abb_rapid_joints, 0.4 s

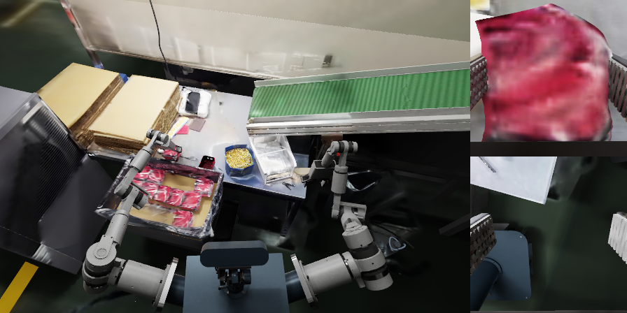R joints -60 81 120 -106 20 140 -3, 455 -403 130, 0 3 -100, 1 -100 -3, 81. L joints 19 82 -60 -30 -45 69 -10, 743 347 64, 36 -8 -93, -23 -97 0, 76. Camera -156 -6 1311, 56 -1 -83, -3 -100 -1
T_ROB_R: MoveAbsJ [-60.4,81.0,120.2,-105.5,19.5,140.0,-2.7], vmax, fine, tool0;
T_ROB_R: g_MoveTo 80.6;
T_ROB_L: MoveAbsJ [18.6,82.2,-59.8,-30.4,-45.0,68.7,-10.1], vmax, fine, tool0;
T_ROB_L: g_MoveTo 76.4;

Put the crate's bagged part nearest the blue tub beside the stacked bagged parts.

T_ROB_L: MoveAbsJ [18.5,81.9,-59.9,-31.2,-45.0,69.3,-10.4], vmax, fine, tool0;
T_ROB_L: g_MoveTo 80.6;
